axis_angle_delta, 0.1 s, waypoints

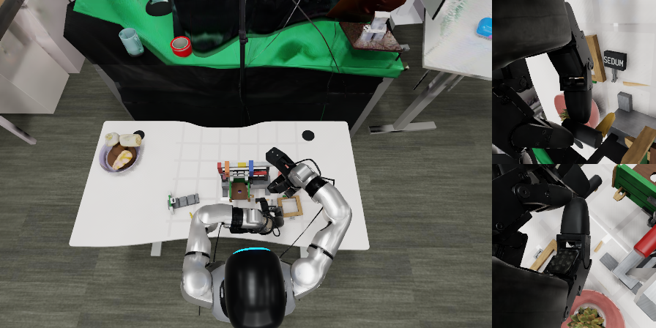R 300 -95 189, -36 79 -50, 62 -20 -76, 0, tips -7 85 123, 3 94 122, -44 50 62. L 281 -68 138, 98 0 -19, 19 14 97, 12, tips -14 -77 124, -11 -97 122, -52 -47 58. Camera 1 3 1077, 42 -2 -91, -8 -100 -2

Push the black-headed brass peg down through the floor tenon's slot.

right position: 0.0 0.0 0.0; rotation: 0.67 -0.57 -0.47 0.5; thumb: 0.0 0.0 0.0; index: 0.0 0.0 0.0
left position: 1.3 0.5 0.5; rotation: 0.62 -0.78 -0.08 6.2; gripper: 0.0; thumb: 0.0 0.0 0.0; index: 0.0 0.0 0.0
